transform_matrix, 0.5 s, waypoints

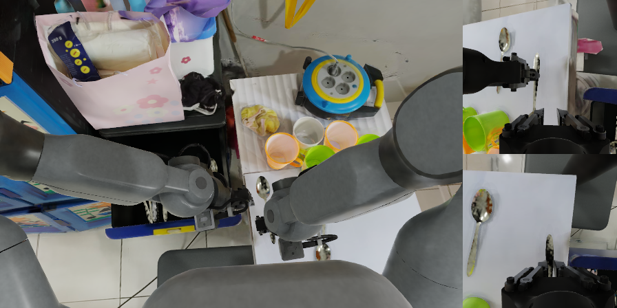R 254 -126 64, 10 1 -99, -12 99 0, 12. L 305 -73 93, 6 -46 -89, -7 89 -46, 23. Camera 102 -17 976, 36 -2 -93, -6 -100 0
right matrix: -0.987 -0.122 0.104 0.254 -0.122 0.992 0.009 -0.126 -0.105 -0.004 -0.995 0.064; gripper: 0.012
left matrix: -0.996 -0.067 0.056 0.305 -0.085 0.885 -0.457 -0.073 -0.019 -0.460 -0.888 0.093; gripper: 0.023

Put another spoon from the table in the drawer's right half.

right matrix: -0.987 -0.121 0.104 0.254 -0.121 0.993 0.009 -0.126 -0.104 -0.004 -0.995 0.064; gripper: 0.000
left matrix: -0.997 -0.059 0.051 0.304 -0.076 0.881 -0.466 -0.109 -0.017 -0.469 -0.883 0.077; gripper: 0.032
